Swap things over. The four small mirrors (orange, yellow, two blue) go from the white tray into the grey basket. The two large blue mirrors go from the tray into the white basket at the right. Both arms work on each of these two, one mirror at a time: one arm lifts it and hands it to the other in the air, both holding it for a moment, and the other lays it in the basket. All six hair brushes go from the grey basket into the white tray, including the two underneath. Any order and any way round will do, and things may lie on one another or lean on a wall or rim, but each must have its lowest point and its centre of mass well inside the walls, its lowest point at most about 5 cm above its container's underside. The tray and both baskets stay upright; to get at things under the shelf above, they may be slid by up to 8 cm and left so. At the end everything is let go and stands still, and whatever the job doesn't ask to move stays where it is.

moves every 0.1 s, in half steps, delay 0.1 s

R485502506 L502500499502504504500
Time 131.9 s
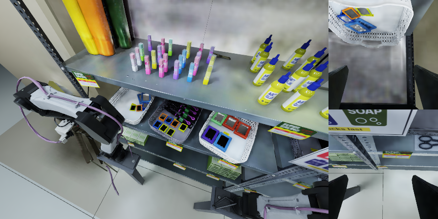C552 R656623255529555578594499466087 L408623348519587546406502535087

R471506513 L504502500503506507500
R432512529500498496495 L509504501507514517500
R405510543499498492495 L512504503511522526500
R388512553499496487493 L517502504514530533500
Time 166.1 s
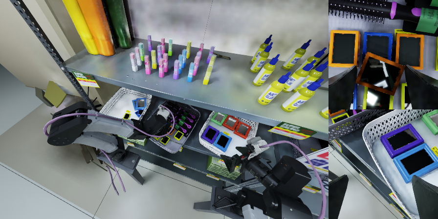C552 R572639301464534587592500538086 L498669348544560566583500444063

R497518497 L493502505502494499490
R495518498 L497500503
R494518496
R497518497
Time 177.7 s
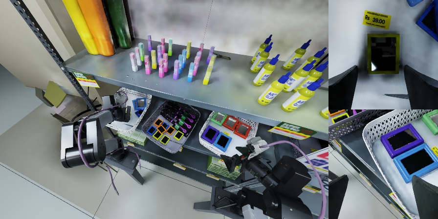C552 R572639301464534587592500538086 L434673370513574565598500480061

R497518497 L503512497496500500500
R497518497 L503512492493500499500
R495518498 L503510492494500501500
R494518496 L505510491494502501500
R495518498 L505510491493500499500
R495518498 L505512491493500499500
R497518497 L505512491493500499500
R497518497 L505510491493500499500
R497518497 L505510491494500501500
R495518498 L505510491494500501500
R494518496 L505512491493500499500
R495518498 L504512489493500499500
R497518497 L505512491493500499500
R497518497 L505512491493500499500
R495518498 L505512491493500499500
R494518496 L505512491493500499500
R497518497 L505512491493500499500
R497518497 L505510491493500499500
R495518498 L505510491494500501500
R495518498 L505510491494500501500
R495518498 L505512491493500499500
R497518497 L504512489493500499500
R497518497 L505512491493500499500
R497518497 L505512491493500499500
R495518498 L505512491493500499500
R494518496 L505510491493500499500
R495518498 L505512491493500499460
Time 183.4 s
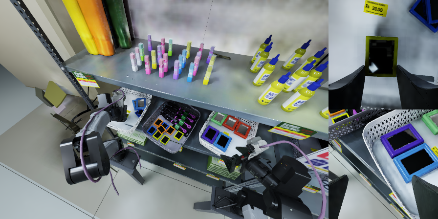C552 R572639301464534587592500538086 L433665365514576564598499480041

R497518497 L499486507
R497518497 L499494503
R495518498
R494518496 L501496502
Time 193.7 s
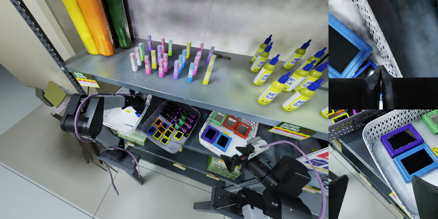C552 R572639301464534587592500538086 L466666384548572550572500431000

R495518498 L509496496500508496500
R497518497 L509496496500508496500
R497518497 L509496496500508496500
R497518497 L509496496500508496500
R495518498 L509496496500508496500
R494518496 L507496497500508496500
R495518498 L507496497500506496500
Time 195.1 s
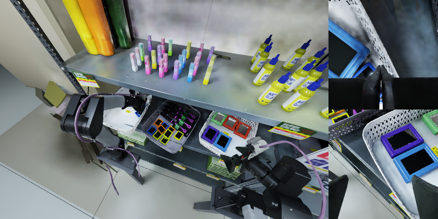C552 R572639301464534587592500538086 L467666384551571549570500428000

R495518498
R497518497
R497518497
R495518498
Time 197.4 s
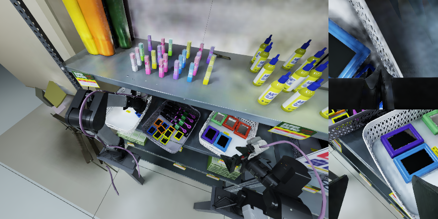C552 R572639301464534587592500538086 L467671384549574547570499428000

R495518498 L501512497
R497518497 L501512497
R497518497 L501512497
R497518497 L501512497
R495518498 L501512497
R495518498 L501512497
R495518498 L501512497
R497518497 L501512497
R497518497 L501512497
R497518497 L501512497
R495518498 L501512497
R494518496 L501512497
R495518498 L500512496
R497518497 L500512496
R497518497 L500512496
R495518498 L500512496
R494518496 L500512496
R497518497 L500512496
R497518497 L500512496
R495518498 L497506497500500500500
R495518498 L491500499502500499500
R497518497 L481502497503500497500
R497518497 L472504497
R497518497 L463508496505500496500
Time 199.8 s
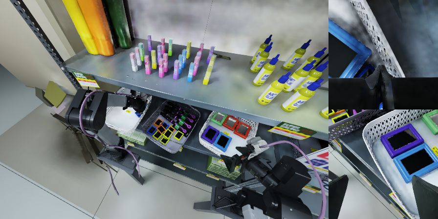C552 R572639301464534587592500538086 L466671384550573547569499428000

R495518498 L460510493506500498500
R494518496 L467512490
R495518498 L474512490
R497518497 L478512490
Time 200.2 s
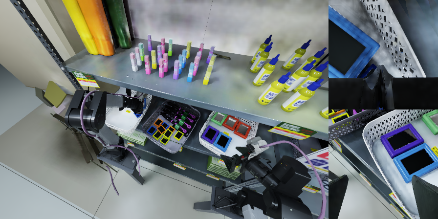C552 R572639301464534587592500538086 L463671385554569548568497427000

R497518497 L479512492500496504500
R497516497 L480502489500496504500
R495518498 L479492487499494507500
R494518496 L478476483499490507514
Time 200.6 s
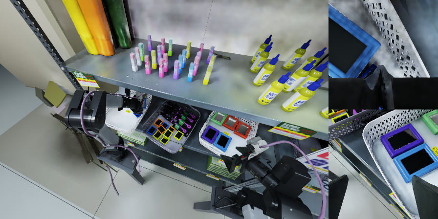C552 R572639301464534587592500538086 L462671385555569548568497426000

R495518498 L479460487501486506507
R497518497 L475458498501472506509
R497518497 L473462509501462506500
R497518497 L472470512499452507514
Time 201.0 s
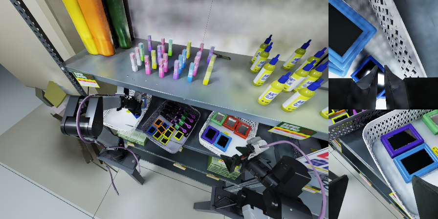C552 R572639301464534587592500538086 L460668381550573548572496431009

R495518498 L472478512496446506511
R494518496 L473478509496444506516
R495518498 L471482508494440507511
R497518497 L471480508494440507516
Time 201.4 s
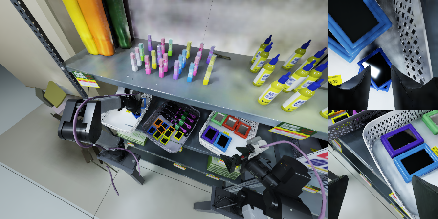C552 R572639301464534587592500538086 L456667381535577554586496449028

R497518497 L468478512497438508511
R495516498 L469470518501440506515
R494518496 L471464523503442507510
R497518497 L476464526507452506509
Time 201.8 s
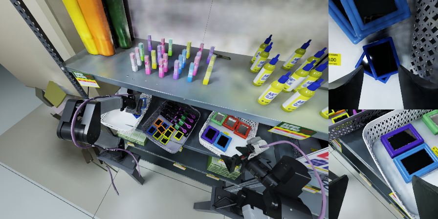C552 R572639301464534587592500538086 L453669378518583553596497473048

R497518497 L482466525509460505500
R495518498 L486470523508472503500
R495518498 L490472522510482502500
R497518497 L494474522510488502500
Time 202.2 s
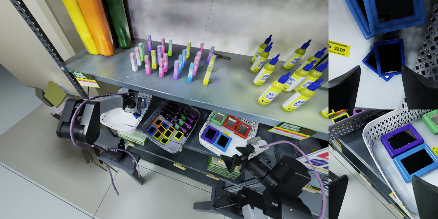C552 R572639301464534587592500538086 L451667379507584554599499489054

R497518497 L495476519510492502500
R497518497 L497476519509494501500
R495518498 L499476518509494501500
R495518498 L499478518509494501500
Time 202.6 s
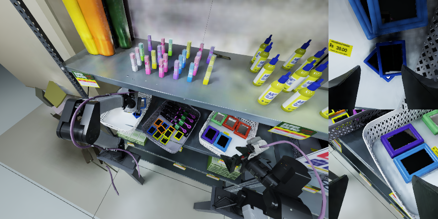C552 R572639301464534587592500538086 L451667379506584554600499491054

R495518498 L497478519509494501500
R497518497 L497478519509494501500
R497518497 L497478519509494501500
R497518497 L499476518509496501500
R495518498 L499478518510496502500
R495518498 L499478518510496502500
R495518498 L497478519509494501500
R497518497 L497478519509494501500
R497518497 L499478518509496501500
R497518497 L499478518509496501500
R495518498 L499478518509496501500
R495518498 L499478518510496502500
R495518498 L499478518509496501500
R497518497 L499478518509496501500
R497518497 L499478518509496501500
R497518497 L499478518509496501500
R495518498 L499478518509496501500
R494518496 L499478518509496501500
R495518498 L499478518509496501500
R497518497 L499482513507496501500
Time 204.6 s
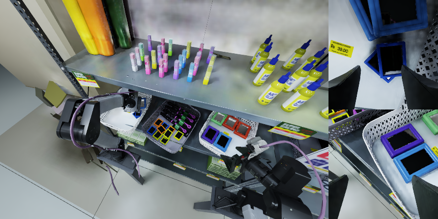C552 R572639301464534587592500538086 L450666380505583555600499491054

R497518497 L499488509
R495518498 L500490504
R495516498 L500492504
R497518497 L502492504
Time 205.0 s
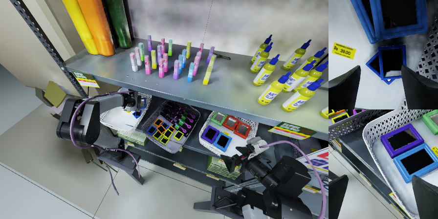C552 R572639301464534587592500538086 L450666381504583556600500493054

R497518497 L502492504
R495518498 L503496501502506499495
R495518498 L504500500501512497495
R497518497 L508494508504524494482
R497518497 L513490514508536492485
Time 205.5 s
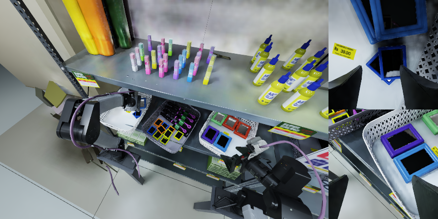C552 R572639301464534587592500538086 L450665381505582557600500491046

R497516497 L518490516509544492473
R495516498 L525492518509552492481
R495518498 L530496513509554492480
R495518498 L533500510512554493490
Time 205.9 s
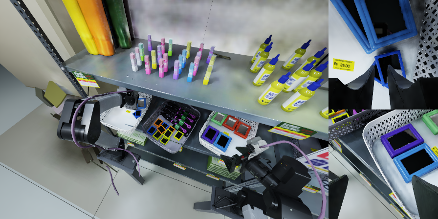C552 R572639301464534587592500538086 L452664384518579559596498474014

R497518497 L537504504512554493489
R497518497 L536508498510554493500
R497518497 L535514489507554495500
R495518498 L532514488506554493500
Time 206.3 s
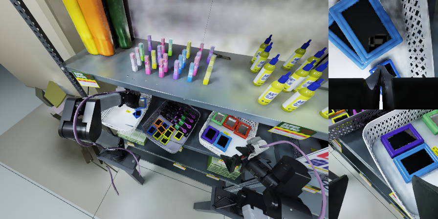C552 R572639301464534587592500538086 L456662387534574558588498452000

R495518498 L533512486506554493500
R495518498 L535508485508554492500
R497518497 L540508481507554495500
R497518497 L542512476505552496500
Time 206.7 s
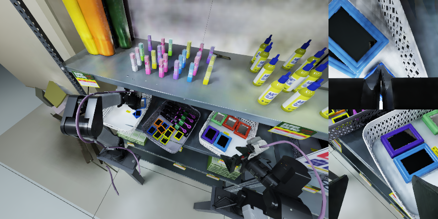C552 R572639301464534587592500538086 L460664385548572551574498433000

R497516497 L536512478503544497500
R495518498 L533512479503536497500
R495518498 L524508485503524497500
R497518497 L519506488500516496500
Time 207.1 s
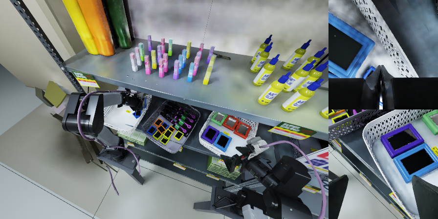C552 R572639301464534587592500538086 L463665383555571543561500421000

R497518497 L515506489498512496500
R497518497 L512506488498510496500
R495518498 L512506488498510494500
R494518496 L510506489498508494500
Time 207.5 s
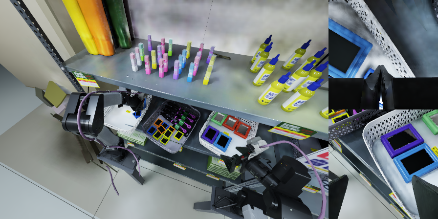C552 R572639301464534587592500538086 L464665383556571542559501419000

R495518498 L510506489498508494500
R497518497 L510506489498508494500
R497518497 L510506489496508495500
R495518498 L510506489496508495500
R495518498 L510506489498508494500
R497518497 L511506491498508494500
R497518497 L510506489498508494500
R497518497 L509506490498506494500
R495518498 L509506490496506495500
R495518498 L509506490496506495500
R495518498 L509506492498506496500
R497518497 L509506492498506496500
R497518497 L509506490496506495500
R497518497 L509506490496506495500
R495518498 L509506492498506496500
R494518496 L509506492498506496500
R495518498 L509506490496506495500
R497518497 L509506490496506495500
R497518497 L509506492498506496500
R497516497 L509506492498506496500
R495518498 L509506490496506495500
R495518498 L506512493496504502500
R495518498 L505518496496502506500
R497518497 L506536493492504508500
R497518497 L506548493491506508500
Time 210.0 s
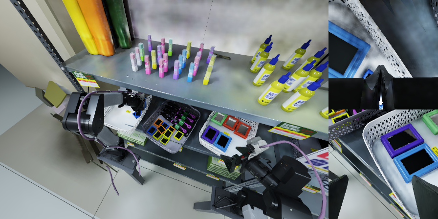C552 R572639301464534587592500538086 L465666383556572541558501419000

R495518498 L503546492492504506500
R495518498 L503536492493504505500
R497518497 L502524490496504502500
R497518497 L505518487495504498500
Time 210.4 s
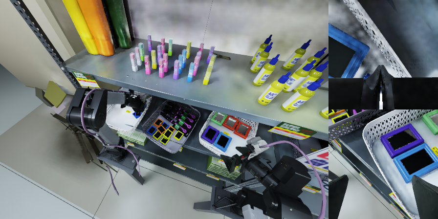C552 R572639301464534587592500538086 L465671383553575539558501419000

R497516497 L505514487495504498500
R495518498 L504516485495504498500
R495518498 L504516485495506498500
R495518498 L504516485495506498500
R497518497 L504514485495504498500
R497518497 L504514485495504498500
R497516497 L504514485495504498500
R495518498 L504514485497506497500
R495518498 L504514485497506497500
R495518498 L504514485495504498500
R497518497 L504514485495504498500
R497518497 L504514485495504498500
R497518497 L504514485495504498500
R495518498 L504514485495506498500
R495518498 L504514485495506498500
R497518497 L504512485495504498500
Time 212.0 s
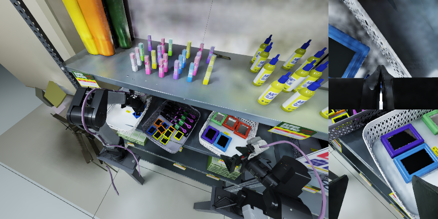C552 R572639301464534587592500538086 L465672383553575539558501418000

R497518497 L504510485497504497500
R495518498 L504510485497504497500
R495518498 L504512485497504497500
R497518497 L504512485497504497500
R497518497 L504512485497504497500
R495518498 L504512483494504496500
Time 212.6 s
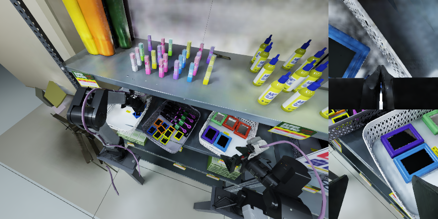C552 R572639301464534587592500538086 L465672384553575539558501418000

R495518498 L504512483494504496500
R497518497 L504512483494504496500
R497518497 L505512482494506496500
R497518497 L508508488497504497500
R495518498 L508504492499504498500
R495516498 L509510485
R497518497 L510514478495506498500
R497518497 L508518473493506499500
R497518497 L505520472492504497500
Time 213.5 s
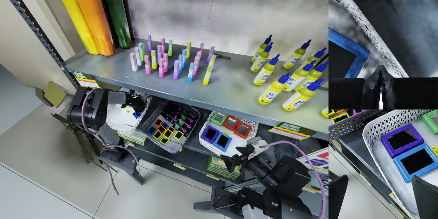C552 R572639301464534587592500538086 L466671384554574540557503418000

R495518498 L503520472492504497500
R495518498 L500520474492502497500
R497518497 L500516476492502497500
R497518497 L501516478492502497500
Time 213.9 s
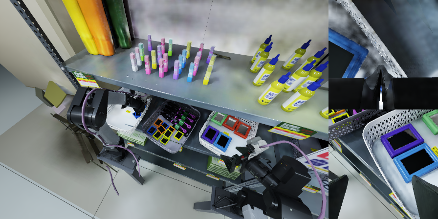C552 R572639301464534587592500538086 L466672383554575539557502418000

R495518498 L503516477494504496500
R494516496 L503516477494504496500
R497518497 L503516477495504498500
R497518497 L503516477494504496500
R495518498 L503514477494504496500
R495516498 L504514479494504496500
R495518498 L504514479494504496500
R497518497 L504514479494504496500
R497518497 L504514479494504496500
R497516497 L504514479494504496500
R495518498 L503512481495502498500
R495516498 L502508488
R497518497 L501504493
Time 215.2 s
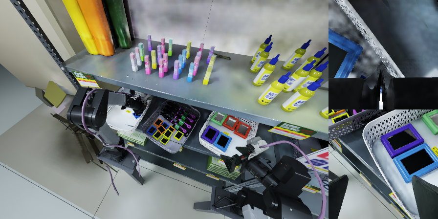C552 R572639301464534587592500538086 L466673382555575537556500417000

R497518497 L501504493
R495518498 L502504490
R495518498 L501504493
R497518497 L501506493
R497518497 L501504493
R495516498 L501504491
R495518498 L501504493
R497518497 L503504492
R497518497 L503504492
R497516497 L501504493
R495516498 L496502495499500498500
R495516498 L491498499
R495518498 L478498499502500495500
R497518497 L464498498504500494500
R497518497 L459498496503502492500
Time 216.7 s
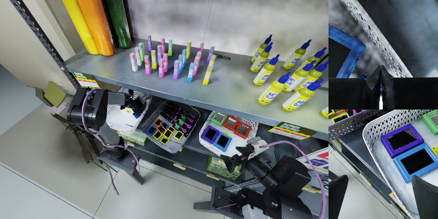C552 R572639301464534587592500538086 L464673382556574538557499418000

R497516497 L461498495506504493500
R495518498 L471498493504506494500
R495516498 L482498493503506497500
R495518498 L491498493
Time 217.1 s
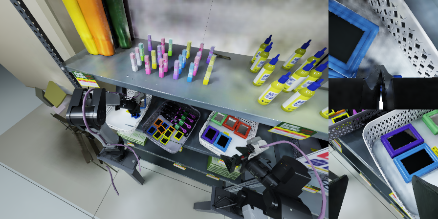C552 R572639301464534587592500538086 L458673382558571539557498418000

R497518497 L496498495
R497518497 L496490495
R497516497 L495480493
R495516498 L493462494502496499514
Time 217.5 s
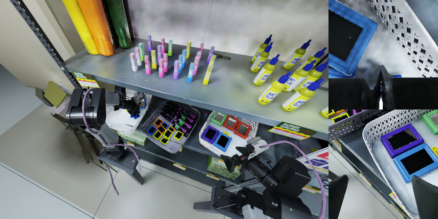C552 R572639301464534587592500538086 L457673381560571538555498417000

R495518498 L489446500504490500506
R495518498 L487446510505476502506
R497518497 L483456516503464503500
R497518497 L480472515498454505510
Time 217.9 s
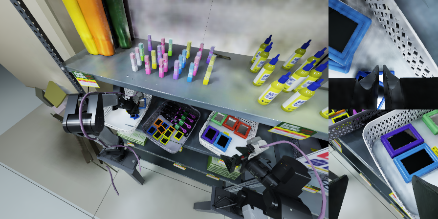C552 R572639301464534587592500538086 L457668379558571540559497419006

R497518497 L480486509493448505509
R495516498 L480498498489444505512
R495516498 L477502497487442506508
R495518498 L476500500489440505512
